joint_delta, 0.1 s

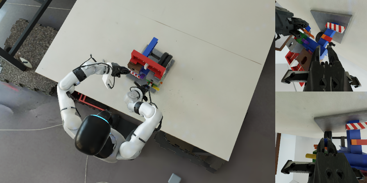R joints -97 -30 118 -10 -32 43 67, 358 -82 85, 69 -28 -67, 38 92 2, 10. L joints -76 54 -70 22 61 -39 5, 383 48 131, 45 -71 -55, 40 71 -59, 22. Camera 27 -169 1398, 21 9 -97, 41 -91 0

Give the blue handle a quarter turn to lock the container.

R500481515481481489478490 L500500500500500500500501
